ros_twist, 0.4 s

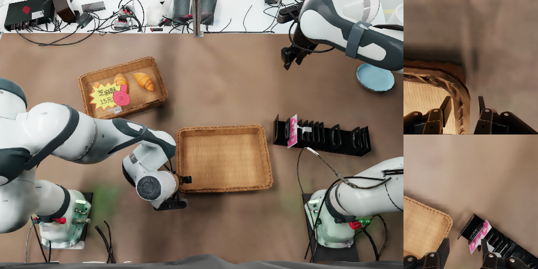R 431 -339 380, 0 0 -100, 46 -89 0, 45. L 103 78 45, 32 -16 -93, -5 98 -19, 41. Camera -180 -18 1075, 43 0 -90, 0 -100 0

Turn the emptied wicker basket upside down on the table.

right_twist: {linear: {x: 0.000, y: 0.000, z: 0.000}, angular: {x: 0.00, y: 0.00, z: 0.00}}
right_gripper: {position: 0.045}
left_twist: {linear: {x: 0.001, y: -0.002, z: -0.003}, angular: {x: -0.01, y: 0.01, z: -0.01}}
left_gripper: {position: 0.000}
